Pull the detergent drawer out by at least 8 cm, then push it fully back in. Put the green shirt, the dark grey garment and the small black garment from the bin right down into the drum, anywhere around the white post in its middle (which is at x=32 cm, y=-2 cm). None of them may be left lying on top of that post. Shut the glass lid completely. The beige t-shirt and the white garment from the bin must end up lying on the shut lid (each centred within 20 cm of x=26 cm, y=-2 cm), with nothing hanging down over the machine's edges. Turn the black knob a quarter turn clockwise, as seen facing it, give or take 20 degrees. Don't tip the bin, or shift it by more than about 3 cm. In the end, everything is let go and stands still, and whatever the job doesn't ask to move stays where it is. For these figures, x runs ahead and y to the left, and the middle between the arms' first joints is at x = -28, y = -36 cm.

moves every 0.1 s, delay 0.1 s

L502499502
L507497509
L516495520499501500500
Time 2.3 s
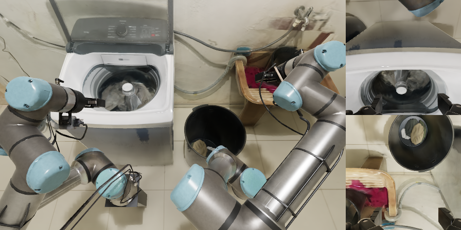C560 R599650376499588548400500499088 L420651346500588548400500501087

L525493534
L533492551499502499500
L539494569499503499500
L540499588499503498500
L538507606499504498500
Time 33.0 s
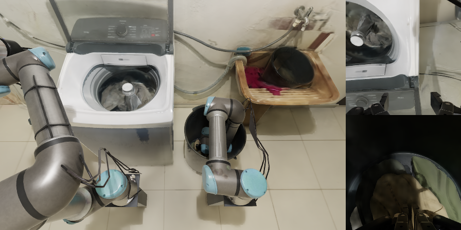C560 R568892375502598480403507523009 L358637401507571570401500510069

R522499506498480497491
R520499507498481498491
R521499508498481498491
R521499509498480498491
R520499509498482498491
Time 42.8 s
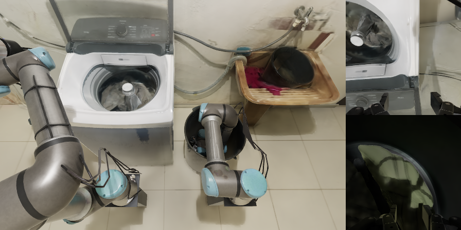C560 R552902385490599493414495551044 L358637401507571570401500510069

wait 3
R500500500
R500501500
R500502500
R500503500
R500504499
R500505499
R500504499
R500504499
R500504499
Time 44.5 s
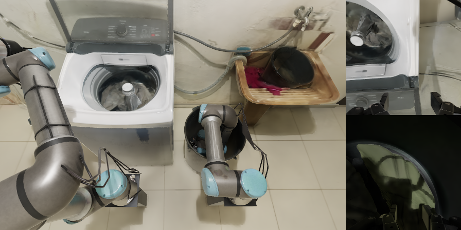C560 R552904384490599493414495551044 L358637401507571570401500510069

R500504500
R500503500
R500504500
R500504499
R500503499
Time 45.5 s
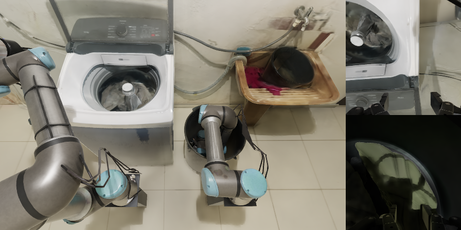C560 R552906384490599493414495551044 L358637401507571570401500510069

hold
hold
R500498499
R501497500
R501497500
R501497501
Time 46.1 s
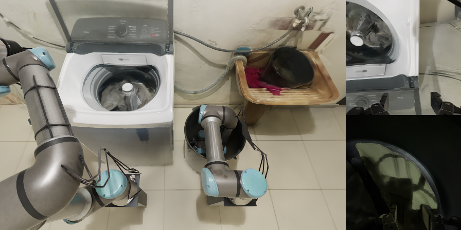C560 R552906384490599493414495551044 L358637401507571570401500510069

R500498501
R500499502500500500460
R500500502500500500460
R500500502500500500460
hold
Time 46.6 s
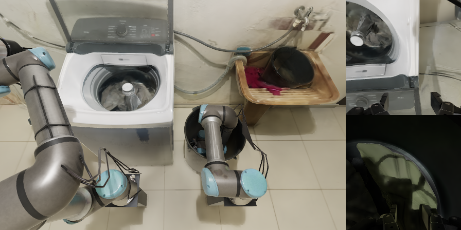C560 R552905384490599493414495551036 L358637401507571570401500510069

R500500501501500500471
R500500500500500500486
R500500500500500500491
R500500500500500500491
R500500499500500500491
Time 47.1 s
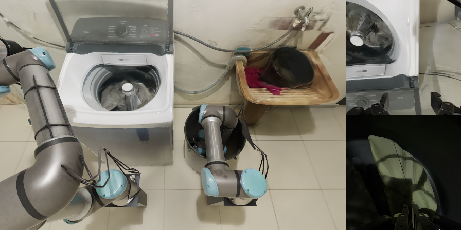C560 R552905385490599493414495551009 L358637401507571570401500510069

hold
hold
hold
hold
hold
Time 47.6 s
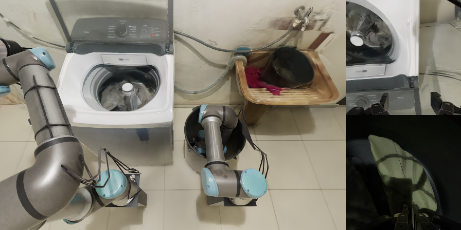C560 R552905385490599493414495551009 L358637401507571570401500510069

hold
R500501500
hold
R500500500
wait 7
R501485500
R501471501
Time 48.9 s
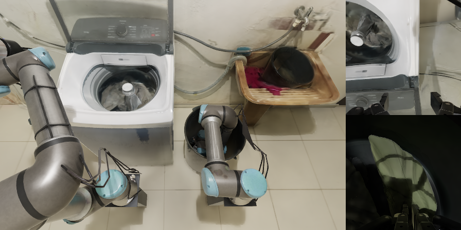C560 R552905384490599493414495551009 L358637401507571570401500510069

R503447501
R504428502
R508414500500497498491
R507430500500497498491
R510426498500495496491
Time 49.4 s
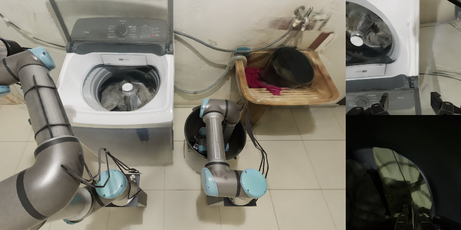C560 R553890384490599492414495551009 L358637401507571570401500510069

R513423496500494494491
R516415494499492493491
R518408492499491491491
R514428493499492493491
R514426492499492493491
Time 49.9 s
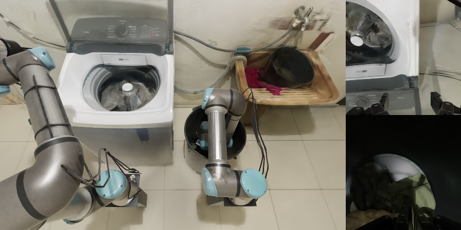C560 R557866383497600491411501545009 L358637401507571570401500510069

R515423492499491493491
R516415491499491492491
R516408492498490491491
R512428493499492493491
R512425494499492493491
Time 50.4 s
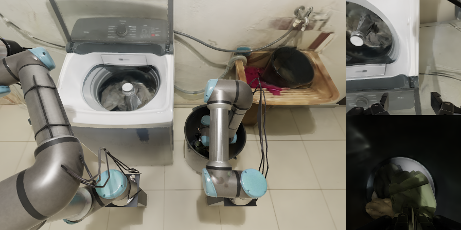C560 R562842381506599490407509536009 L358637401507571570401500510069

R511422494499491493491
R511414495499491492491
R509407496499487495491
R506427497499490497491
R505425497499487500491
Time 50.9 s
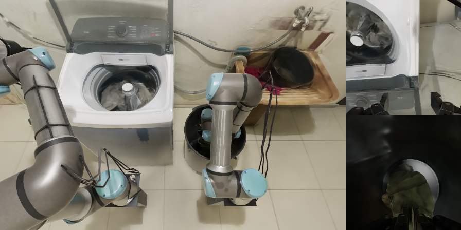C560 R565818379514599490405516527009 L358637401507571570401500510069

R503422498499485502491
R502414499499483503491
R501407501499481504491
R500427501500485504491
R499425501500485504491
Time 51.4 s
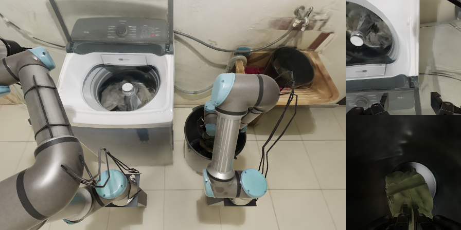C560 R566793379514599491402515511009 L358637401507571570401500510069

R497422502500484504491
R495414503500482504491
R492407504499481505491
R493427503500485504491
R492425503499485504491
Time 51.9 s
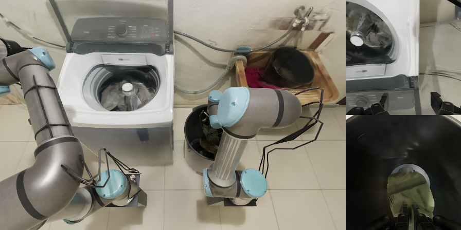C560 R565769380511599492401510494009 L358637401507571570401500510069

R490422504500484504491
R487414505500482505491
R489431504500486504491
R486427504501485504491
R484424504502485504491
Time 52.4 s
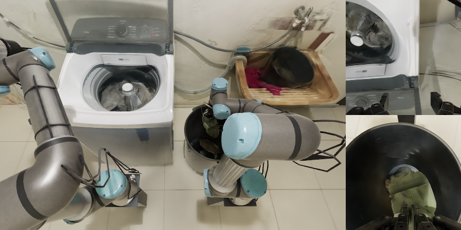C560 R562746381507599493403506478009 L358637401507571570401500510069

R480415505503484505491
R483432504503487504491
R481428504503486504491
R478425504503486504491
R474417504504484505491
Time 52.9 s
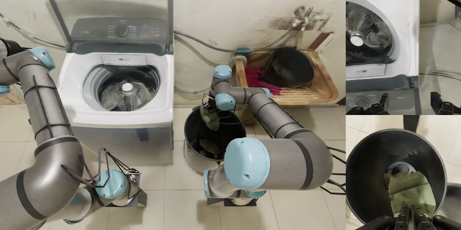C560 R557725383504600496407502464009 L358637401507571570401500510069

R479433503503487504491
R477429503503486504491
R475426504503486504491
R471418505504484505491
R477434504503488504491
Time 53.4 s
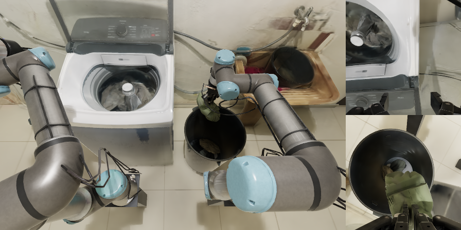C560 R550703384500600499413499450009 L358637401507571570401500510069

R475430503503487504491
R474426503503486504491
R471418504504484505491
R477434503503487504491
R475430503503486504491
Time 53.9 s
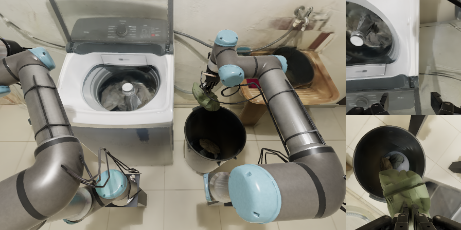C560 R542681385495600502422497438009 L358637401507571570401500510069

R474426504503486504491
R471418504503484505491
R468412505504483505491
R475431503503487504491
R474429503503486504491
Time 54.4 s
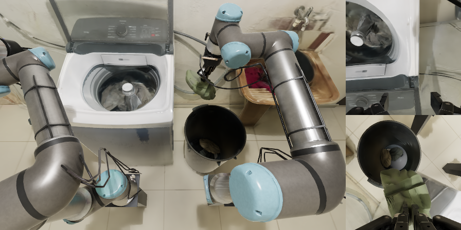C560 R534658386490599504432496427009 L358637401507571570401500510069

R473426503503486504491
R471419504503484505491
R468412505504483506491
R475431504503486504491
R483452502502490503491
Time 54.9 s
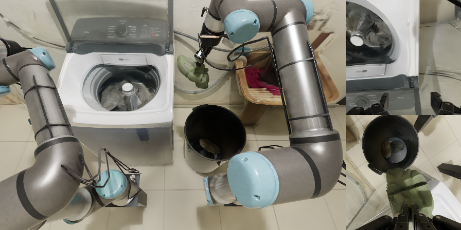C560 R526635388485599505445495417009 L358637401507571570401500510069

R490473501501494502491
R495486500501497501491
R497493500
R498497500
hold
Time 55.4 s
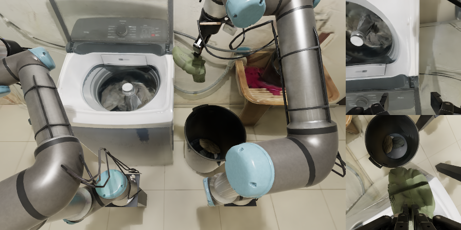C560 R523625388483598505450496413009 L358637401507571570401500510069

hold
hold
hold
hold
hold
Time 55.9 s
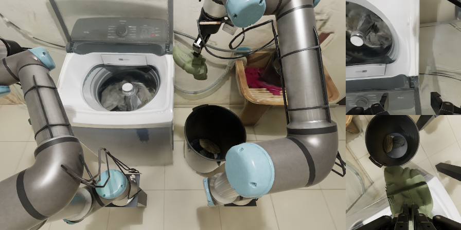C560 R523625388482598505451496413009 L358637401507571570401500510069

hold
hold
hold
hold
hold
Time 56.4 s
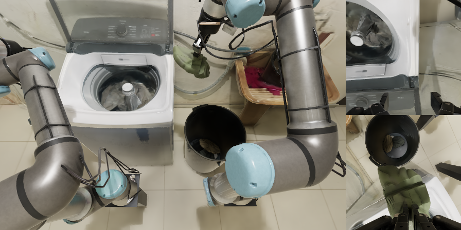C560 R523625388482598505451496413009 L358637401507571570401500510069

hold
hold
hold
hold
hold
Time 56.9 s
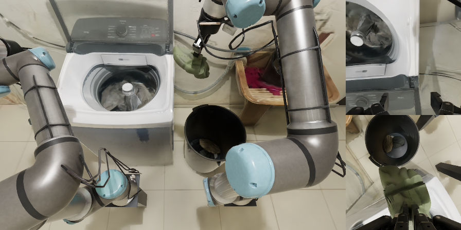C560 R523625388482598505451496413009 L358637401507571570401500510069

hold
hold
hold
hold
hold
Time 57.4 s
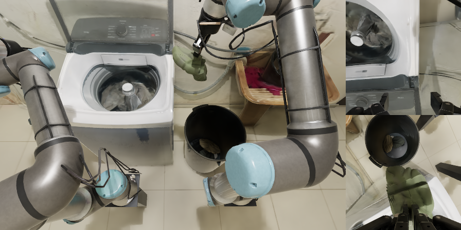C560 R523625388482598505451496413009 L358637401507571570401500510069

hold
hold
hold
hold
hold
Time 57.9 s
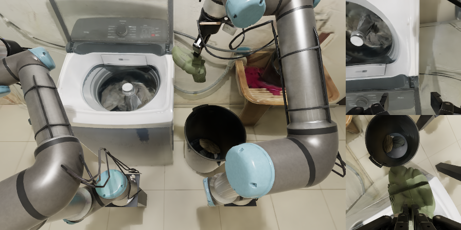C560 R523625388482598505451496413009 L358637401507571570401500510069

hold
hold
hold
hold
hold
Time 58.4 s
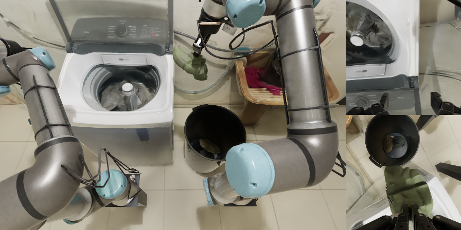C560 R523625388482598505451496413009 L358637401507571570401500510069

hold
hold
hold
hold
hold
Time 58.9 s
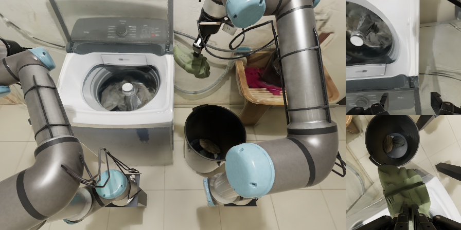C560 R523625388482598505451496413009 L358637401507571570401500510069

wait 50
R492500505
R470501519
R434505538501500499491
R389513553503500499491
R400513546
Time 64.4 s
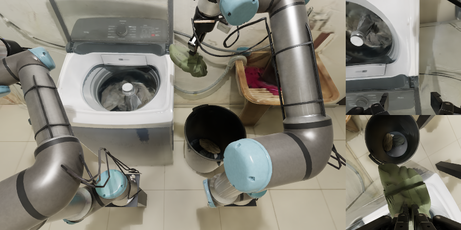C560 R516626392483598505451496413009 L358637401507571570401500510069

R364524545503500499491
R394521531
R358533525503500500491
R389528515
R357541505503500501491
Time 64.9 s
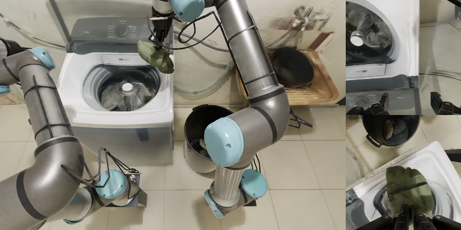C560 R480632404483598508451499413009 L358637401507571570401500510069

R390533500
R369543488503500502491
R401533488
R395538480502500502491
R411533479
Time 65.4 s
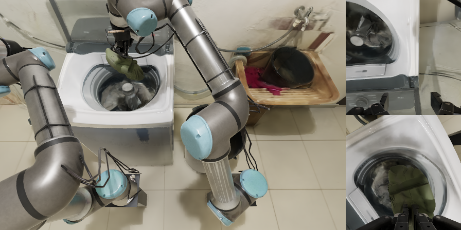C560 R444643403482598511451500413009 L358637401507571570401500510069

R434525483
R457517488
R477510493
R488505497
R494502499
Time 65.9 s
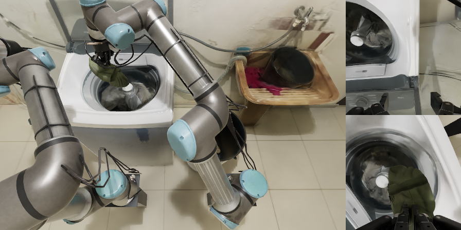C560 R426650398481598511451501413009 L358637401507571570401500510069

R497501500
hold
hold
hold
hold
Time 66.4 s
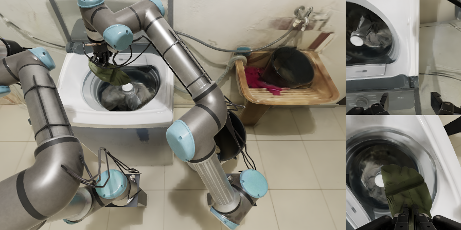C560 R425650398481598511451501413009 L358637401507571570401500510069

hold
hold
hold
hold
R498511503
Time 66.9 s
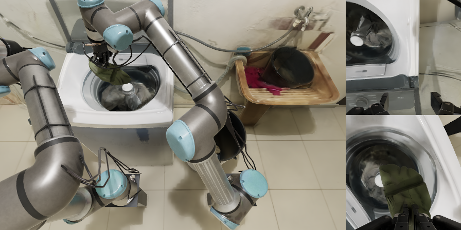C560 R425650398481598511451501413009 L358637401507571570401500510069

R492543512499500498491
R485588521497500495491
R482639527495500491491
R485625522495500492491
R488656519494500490491
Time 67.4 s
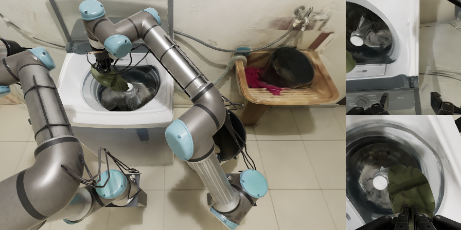C560 R422668402485598510450501413009 L358637401507571570401500510069

R493618511495500493491
R498643505494500491491
R501609502496500493491
R506628496495500492491
R511629491495500492491
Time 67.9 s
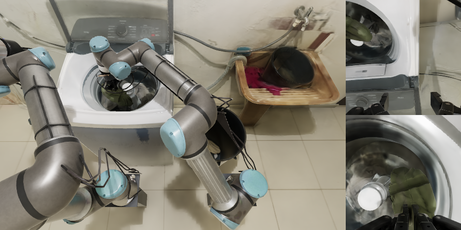C560 R420707406493600504451500413009 L358637401507571570401500510069

R510603491496500494491
R510585490496500495491
R507554493498500497491
R504533495
R502519497
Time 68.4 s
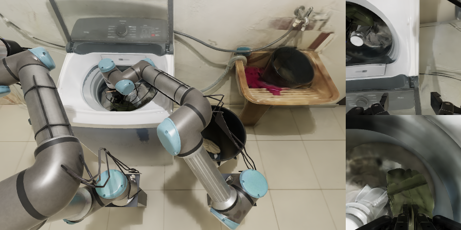C560 R422736404499600501451500413009 L358637401507571570401500510069

R501510498
R500506498
R500503499
hold
hold
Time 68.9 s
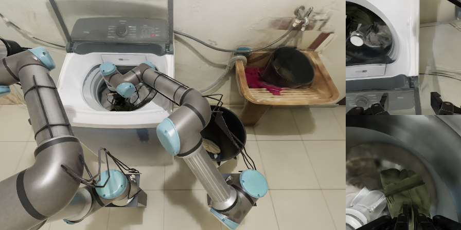C560 R423740403500600500451500413009 L358637401507571570401500510069

hold
hold
hold
hold
hold
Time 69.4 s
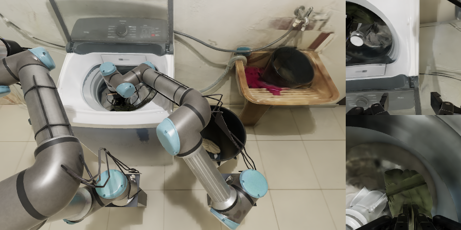C560 R423740403500600500451500413009 L358637401507571570401500510069

hold
R497500501500502500491
R491504503500508502491
R482510507500515504491
R472517510500524506491
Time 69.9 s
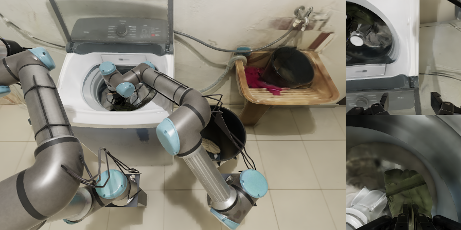C560 R422740404500600500448500414009 L358637401507571570401500510069

R463521513500531508491
R458524514499535510491
R458525513498536510491
R462523511498532509491
R470518509498525507491
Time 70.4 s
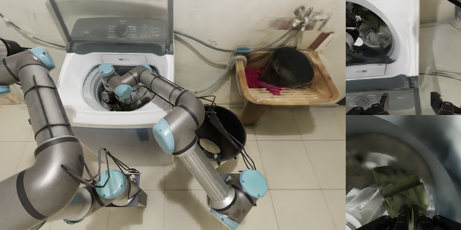C560 R412745407492600501425495434009 L358637401507571570401500510069

R480512505499517505491
R488508503499510503491
R493505501500505502491
R496503500
R498502500
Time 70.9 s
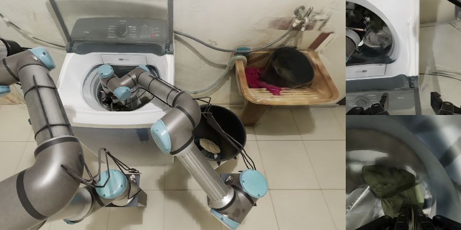C560 R406749409487599502415490448009 L358637401507571570401500510069

R499501500
hold
R500502499
hold
hold
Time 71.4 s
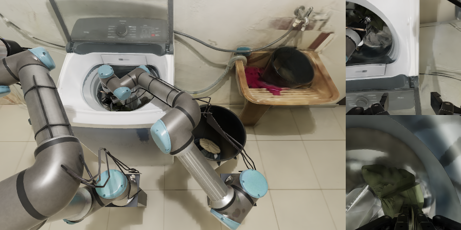C560 R405749409486599502415489449009 L358637401507571570401500510069

hold
R500500500500500500535
R500500500500500500535
R500499500500500500535
R500499500500500500535
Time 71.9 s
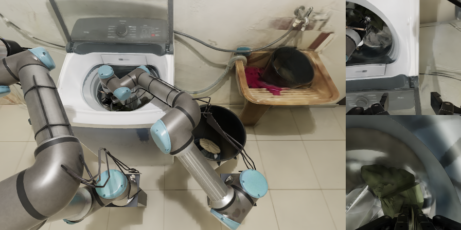C560 R406749409486599502415489449015 L358637401507571570401500510069

R500499500500500500522
R500499500500500500508
hold
hold
hold
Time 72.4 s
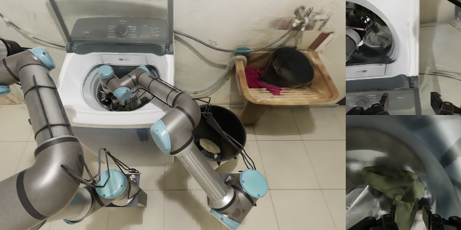C560 R406749409487599502415489449044 L358637401507571570401500510069

hold
hold
hold
hold
R500498501
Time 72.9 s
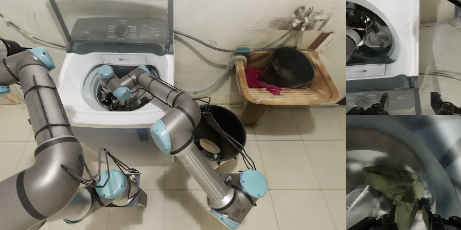C560 R406749409487599502415489449044 L358637401507571570401500510069

R500496501
R500481500499502497500
R501467498499503494500
R503445497498505490500
R505429495498507486500
R518422493498505486500
R530418491499503488500
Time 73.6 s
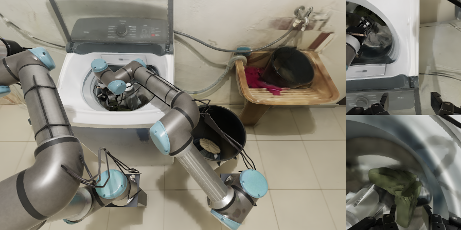C560 R406737408494600501412495452044 L358637401507571570401500510069

R548423489500499493500
R542442491500498496500
R552446491501495500500
R560452491501493502500
R569450490502492503500
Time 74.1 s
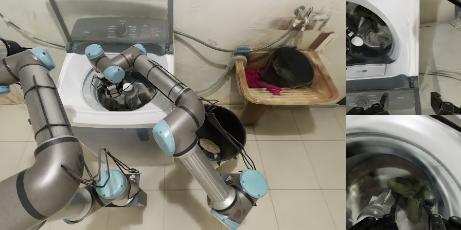C560 R417716406501600501412501452044 L358637401507571570401500510069

R576447489502491504500
R561460491502493503500
R563459491502492503500
R565458490502492503500
R571453490502491504500
